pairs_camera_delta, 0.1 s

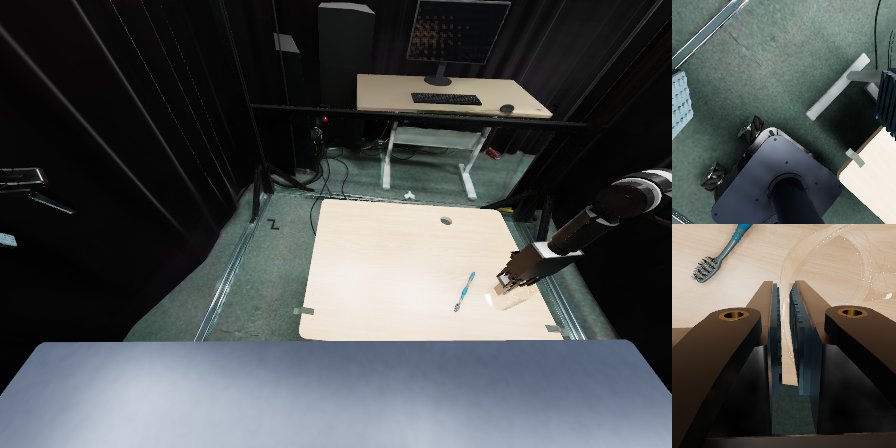R 462 181 635, 0 64 77, 100 -7 6, 5. L -492 2 386, 1 38 93, 75 -61 24, 84. Base. Camera 746, 0 -64 -77

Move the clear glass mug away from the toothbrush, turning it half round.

R: position x=-3 y=-6 z=+6 rotation rx=+0.0 ry=-3.2 rz=-3.8 grip=-5 | L: position x=+0 y=+0 z=+0 rotation rx=+0.0 ry=+0.0 rz=-0.1 | base forward=+0 left=+0 turn_left=+0.0
